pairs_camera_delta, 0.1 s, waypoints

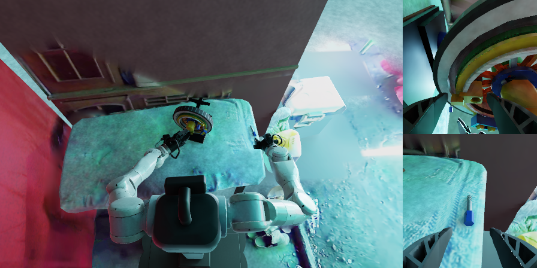R 349 28 1452, -21 -41 89, 97 -22 13, 51. L -72 -5 1420, 75 -58 32, -3 -51 -86, 51. Camera 1320, 0 -50 -86

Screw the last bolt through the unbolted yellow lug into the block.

R: position x=+0 y=+0 z=+0 rotation rx=+0.1 ry=-0.3 rz=+0.3 grip=-1 | L: position x=-6 y=+5 z=-3 rotation rx=-0.2 ry=-0.3 rz=+0.0 grip=+1
